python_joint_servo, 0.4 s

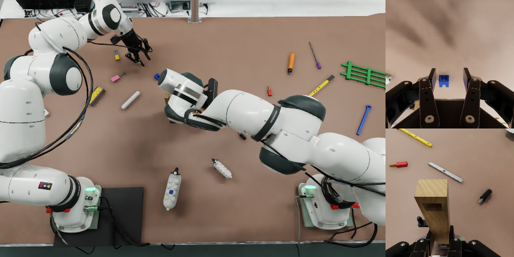R joints 77 57 -28 -73 1 87 148, 369 -108 66, -7 -71 -70, -99 10 0, 25. L joints -9 58 -6 -65 -22 108 -54, 658 270 51, -32 -39 -86, 77 -64 0, 46. Camera -85 30 1055, 34 0 -94, -1 -100 0
right.servo_j([1.340, 1.002, -0.493, -1.274, 0.022, 1.516, 2.580])
right.gripper.move(0.025)
left.servo_j([-0.154, 1.012, -0.113, -1.137, -0.378, 1.878, -0.937])
left.gripper.move(0.046)

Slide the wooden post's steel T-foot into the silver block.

right.servo_j([1.368, 1.030, -0.529, -1.251, 0.043, 1.512, 2.577])
right.gripper.move(0.000)
